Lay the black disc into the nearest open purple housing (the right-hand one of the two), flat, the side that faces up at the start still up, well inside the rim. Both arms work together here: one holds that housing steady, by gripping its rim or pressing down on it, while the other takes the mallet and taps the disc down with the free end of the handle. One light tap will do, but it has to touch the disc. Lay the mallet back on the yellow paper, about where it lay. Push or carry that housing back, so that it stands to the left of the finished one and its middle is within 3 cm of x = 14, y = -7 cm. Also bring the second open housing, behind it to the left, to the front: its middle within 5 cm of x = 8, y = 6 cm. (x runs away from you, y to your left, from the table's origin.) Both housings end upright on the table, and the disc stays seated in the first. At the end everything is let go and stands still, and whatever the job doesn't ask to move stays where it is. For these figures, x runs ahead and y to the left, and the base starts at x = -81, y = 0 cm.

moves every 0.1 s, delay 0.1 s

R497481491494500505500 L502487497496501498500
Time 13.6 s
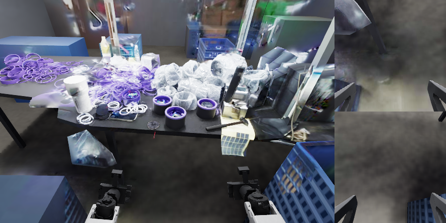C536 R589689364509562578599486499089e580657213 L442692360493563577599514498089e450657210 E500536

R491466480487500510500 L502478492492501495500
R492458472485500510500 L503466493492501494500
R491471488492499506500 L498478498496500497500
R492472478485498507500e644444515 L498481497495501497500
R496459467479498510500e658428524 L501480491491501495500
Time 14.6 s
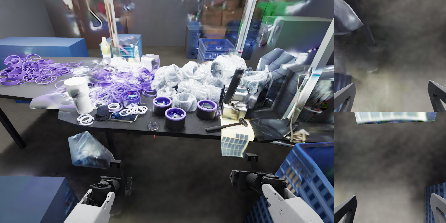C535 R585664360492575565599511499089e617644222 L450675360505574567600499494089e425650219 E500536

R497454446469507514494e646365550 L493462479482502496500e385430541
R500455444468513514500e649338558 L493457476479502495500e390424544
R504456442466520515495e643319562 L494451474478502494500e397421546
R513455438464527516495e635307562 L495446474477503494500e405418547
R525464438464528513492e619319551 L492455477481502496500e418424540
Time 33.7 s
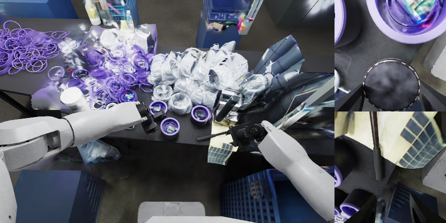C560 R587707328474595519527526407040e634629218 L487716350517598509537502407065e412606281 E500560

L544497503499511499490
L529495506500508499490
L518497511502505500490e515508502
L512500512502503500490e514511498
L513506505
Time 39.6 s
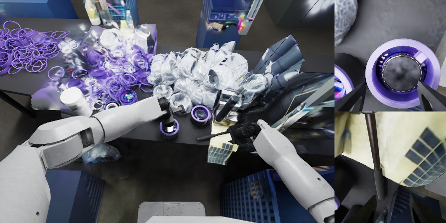C560 R592722336474595519524525406040e623636225 L507715359521597510534503406061e429616282 E500560

R504508513e478509507 L493506496498489500500
R495509509 L495504498499489499492
R491512507 L493501505500485499492
R499509507 L495499505500488499500
R498504509e485505507 L496502500499489499492
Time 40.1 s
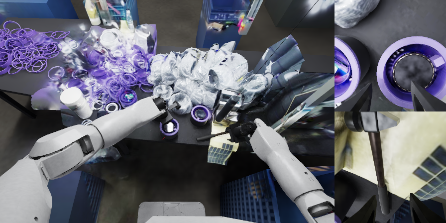C560 R593729341475595519523525406040e616639229 L503716361519597515555502417048e429621277 E500560

R497505508e483506506 L496501502499487498492
R493506506 L498502501499489498500
R491506502 L499506498499494499500e502500500
R496504504 L500507498499496499500e501497504
R498502506 L499505501499497500500
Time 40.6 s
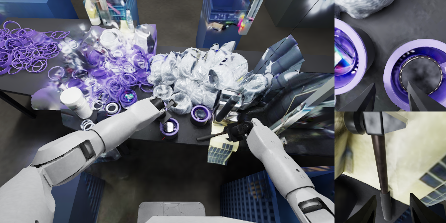C560 R592732343475595519523525406040e610641232 L502720360518597516568499426040e431624274 E500560

R498501506 L497501508501497500500
R497502505e489502504 L500502505501497499500
R496501503e490502502 L502501502
R495500501 L502500499e500496504
R497499500 L502499498e499495504
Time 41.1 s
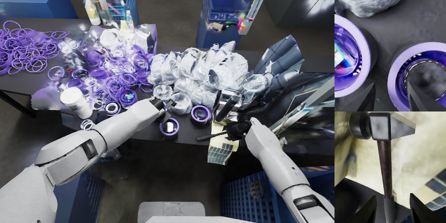C560 R591733345475595520523526406040e608641233 L501721363518597519570501429040e432624274 E500560

R500498501 L500497500
R501498501 L498495505
R501498501 L498496504
L499497501
hold
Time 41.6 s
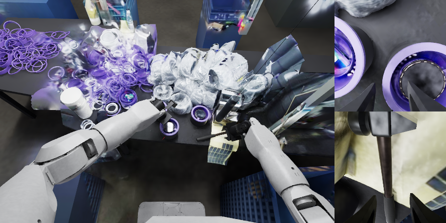C560 R591733345475595520523526406040e608641233 L502721362519597518570500429040e431624275 E500560

hold
hold
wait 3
R492509504 L498504501
R484519509 L495509502
R483519509 L496510501
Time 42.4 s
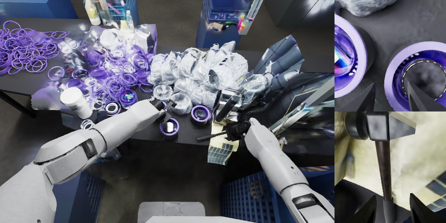C560 R591737345476595520523525406040e606641235 L500723363519597518570500429040e431623275 E500560

R483513508 L500508500
R493507505500500501492 L504504500499501500484e503494508
R499503504500501500492 L505502499499501500484e502493509
R501501502500501500464 L503497503500500500469
R499500501501500500468 L501496505501500500477
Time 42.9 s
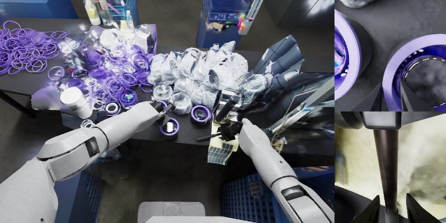C560 R586742347474595520523526406017e602642240 L500726363518597517570500428011e432622276 E500560

R500499501500500499484 L500499501500500500490
R500499500500500499487 L502498500500500499490
R500499500500500500487 L502499500500500499490
R500499500500500500487
R499486494
R498472487501500499490
R498476490e506503475
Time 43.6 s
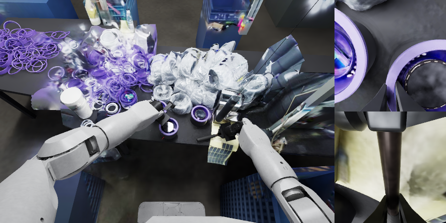C560 R585737346475595519524525406014e603642236 L500726363518597517570500428011e432622277 E500560

R497477491506499496490e507503472
R491472491510498493490 Le498493506
R482467494511496495490 Le497492507
R485469491511497494490 L500497502
R488466492512497492490 L499498501
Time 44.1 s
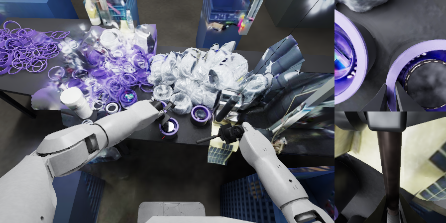C560 R581726340485594531530534411014e608643221 L500725363518597518570500429011e432620279 E500560

R489468493511497494490e522492479
R488469493511497494490e523491483
R491464495512497492490 Le497491507
R492466497512498493490 Le497490508
R484468497512497493490 L498498501
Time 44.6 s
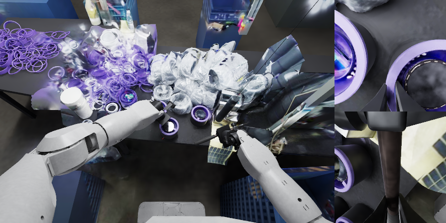C560 R576711336495588547540545420014e615641211 L500726363518597517570500428011e432619280 E500560

R479468498513497492490 L498498501
R481473500510497495490
R479475504512497494490e503497499
R478473508515497490490e499499501 L498499501
R470471512517496490490 L498499501e498491508
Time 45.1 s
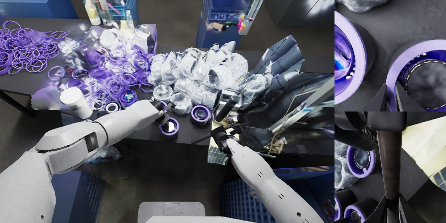C560 R567701335506577564553552432014e616641208 L500726363518597517570500428011e432618281 E500560

R466472515517496491490 Le498490508
R477480513511497495490 L500498501
R477482515511497495490
R475479518515498492490e477508504
R479482515512498495490e477508501
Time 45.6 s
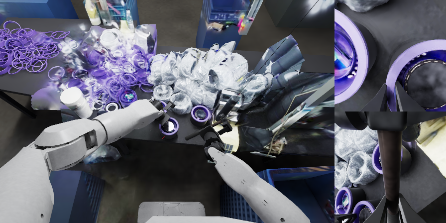C560 R557693340514559579565554447014e611643210 L500726363518597517570500429011e431617282 E500560

R468483512511497496490
R467483512513496492490
R479485513510498494490 Le499494505
R477481515511498495490e473507501 Le499494504
R473476518515497492490e466508501
